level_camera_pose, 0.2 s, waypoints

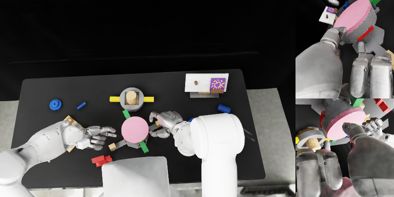R 5 1095 356, -50 87 2, -3 0 -100, 41, tips -58 -67 200, -55 -118 199, -30 -76 98, -10 -80 91, 9 -86 81. L -170 1128 334, 100 2 1, -2 99 -15, 36, tips -47 74 194, -47 118 194, -25 80 97, -5 82 92, 13 87 82. Camera 1240, -1 91 41, 100 2 0
R501774339450587502497500400041t500500500i500500500m500500500r500500500l500500500 L458782334600502501498599485036t500500500i500500500m500500500r500500500l500500500

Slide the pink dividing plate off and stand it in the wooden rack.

R501774339450587502497500400040 L457782338599502514500599485038t500501500i500499500
